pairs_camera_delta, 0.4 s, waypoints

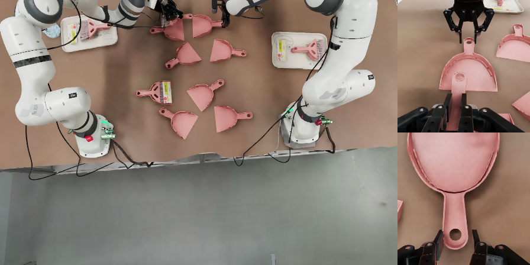R 140 -618 1298, -10 22 97, -2 -98 22, 44. L -100 -636 1247, 78 9 62, 6 98 -21, 18. Camera 1161, -1 -22 -98

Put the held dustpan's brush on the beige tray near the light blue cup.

R: position x=-26 y=+35 z=-56 rotation rx=-1.2 ry=+2.0 rz=+8.7 grip=+7 | L: position x=-79 y=+15 z=-14 rotation rx=-0.6 ry=-1.0 rz=-1.4 grip=-18
